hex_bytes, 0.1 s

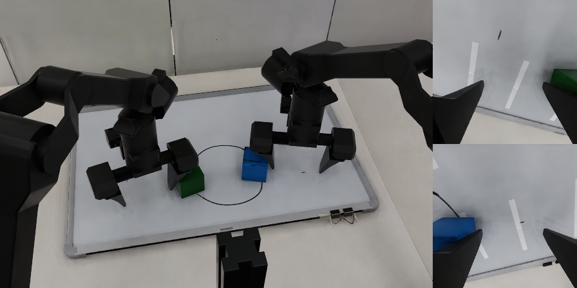R 156 680 556, 1 100 -3, 99 -1 -12, 86. L -127 683 493, -2 100 -4, 90 4 43, 86. Camera 709, 0 74 67, 100 0 0

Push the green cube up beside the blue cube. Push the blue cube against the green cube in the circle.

82A7DC7FF8018027840008148497FD806803847000
